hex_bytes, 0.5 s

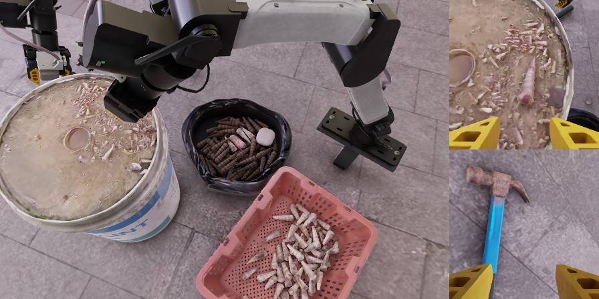R -484 658 550, -22 86 -46, -82 -42 -39, 47. L -174 424 320, -61 75 26, 38 -1 92, 37. Camera 845, -1 89 45, 100 1 0

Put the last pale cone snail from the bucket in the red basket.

8008008008008008007D78727E89D88348488069B3
